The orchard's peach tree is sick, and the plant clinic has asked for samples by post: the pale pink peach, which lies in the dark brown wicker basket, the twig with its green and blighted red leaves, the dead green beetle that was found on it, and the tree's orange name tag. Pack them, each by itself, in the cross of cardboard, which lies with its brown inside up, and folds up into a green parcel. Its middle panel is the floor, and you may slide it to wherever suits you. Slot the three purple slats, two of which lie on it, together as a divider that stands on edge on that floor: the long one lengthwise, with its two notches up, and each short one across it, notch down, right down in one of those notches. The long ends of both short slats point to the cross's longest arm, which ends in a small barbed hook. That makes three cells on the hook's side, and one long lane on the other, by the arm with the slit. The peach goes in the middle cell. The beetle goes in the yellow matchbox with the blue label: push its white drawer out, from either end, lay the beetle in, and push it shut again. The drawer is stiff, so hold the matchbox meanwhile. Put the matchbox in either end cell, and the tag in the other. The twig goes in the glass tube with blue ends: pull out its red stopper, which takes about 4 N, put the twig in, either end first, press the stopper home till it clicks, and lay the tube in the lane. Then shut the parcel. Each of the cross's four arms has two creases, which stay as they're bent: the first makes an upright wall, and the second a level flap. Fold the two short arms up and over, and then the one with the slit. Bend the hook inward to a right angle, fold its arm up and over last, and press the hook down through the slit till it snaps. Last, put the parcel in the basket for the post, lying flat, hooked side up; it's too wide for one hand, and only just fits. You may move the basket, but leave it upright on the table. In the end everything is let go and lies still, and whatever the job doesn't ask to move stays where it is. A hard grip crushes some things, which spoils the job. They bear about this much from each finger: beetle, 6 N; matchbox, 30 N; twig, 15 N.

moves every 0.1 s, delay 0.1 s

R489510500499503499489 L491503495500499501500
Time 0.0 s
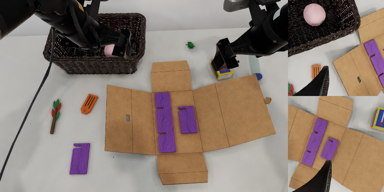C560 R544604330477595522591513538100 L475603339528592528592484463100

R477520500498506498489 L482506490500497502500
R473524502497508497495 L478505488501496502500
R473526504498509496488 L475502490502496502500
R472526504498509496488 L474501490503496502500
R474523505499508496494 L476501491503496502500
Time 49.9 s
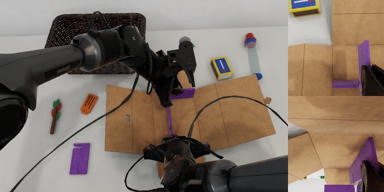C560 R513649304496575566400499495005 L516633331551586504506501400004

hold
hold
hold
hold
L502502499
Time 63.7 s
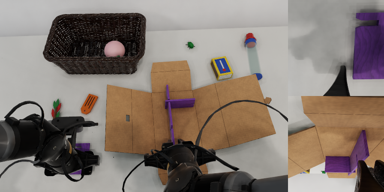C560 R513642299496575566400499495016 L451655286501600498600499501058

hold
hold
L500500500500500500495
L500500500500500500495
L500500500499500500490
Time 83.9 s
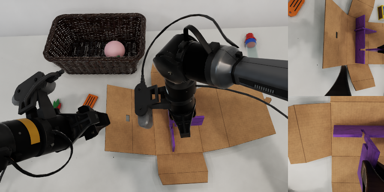C560 R518635310518598499497501600005 L471609296546576546583445509056

hold
hold
hold
R499502502
R498505502
R498507502
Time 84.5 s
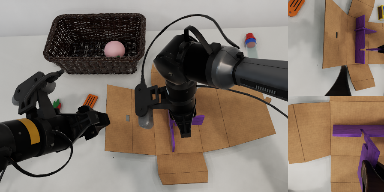C560 R518635310517598501496500600005 L471609296546576546583445509056

R499507502
R500506501
R501506500
R501506499
R501506499
R501506500
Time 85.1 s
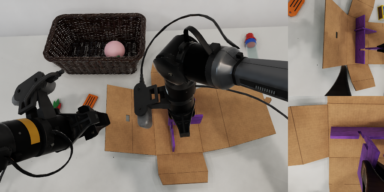C560 R518636310516599502496499600005 L471609296546576546583445509056

R501505500
R500503500
hold
hold
hold
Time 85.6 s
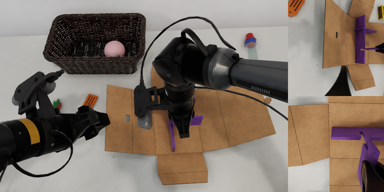C560 R518637310517598501496500600005 L471609296546576546583445509056

R500503500
R500506500
R500508500
R500508499
R500505499
R500502499
hold
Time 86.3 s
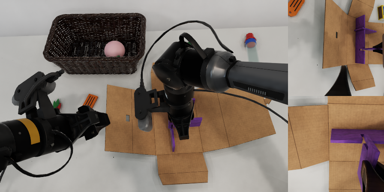C560 R518640310517598501496500600005 L471609296546576546583445509056

hold
R501504500
R501506500
R500505500
R500506500
R500507500
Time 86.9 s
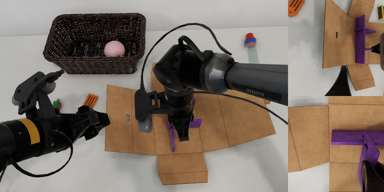C560 R518641310517598501496500600005 L471609296546576546583445509056

R500506500
R500503500
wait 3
R500502500
R500503500
R500505501
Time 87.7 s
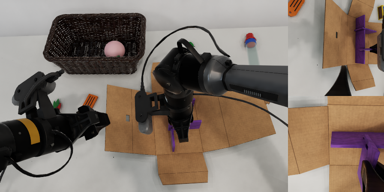C560 R518643310517598501496500600005 L471609296546576546583445509056

R500505501
R500505500
R500505500
R500503500
R500502501
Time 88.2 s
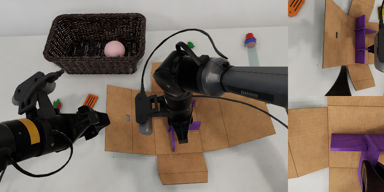C560 R518645310517598501496500600005 L471609296546576546583445509056

hold
hold
R500504500
R500506500
R500508500
R500508500
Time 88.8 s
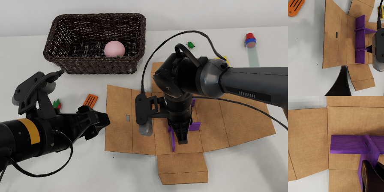C560 R518646310517598501496500600005 L471609296546576546583445509056

R500509500
R500509500
R500506500
R500503500
hold
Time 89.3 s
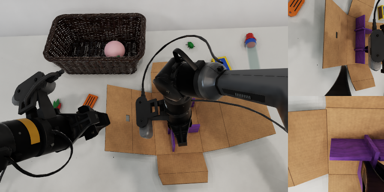C560 R518649310517598501496500600005 L471609296546576546583445509056

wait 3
R500501500501500500514 L493509510500505506500
R500501500501500500512 L487518520499509511500
R500501500501500500508 L489516518499509510500
R500484500 L489519520499510511500
R500469500 L486523523498511513500
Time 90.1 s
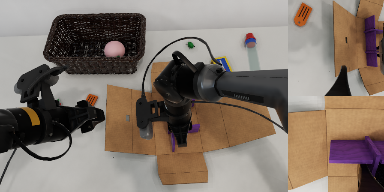C560 R518650310517598502496499600016 L467613301541580543588453502056

R500469501 L489518519499509510500
R504472506502505503500 L488519521499510511495
R509477511503510505500 L486522525499510513495
R508482510503509505500 L489517521499508510493
R512486513504514506510 L487519523499509511495
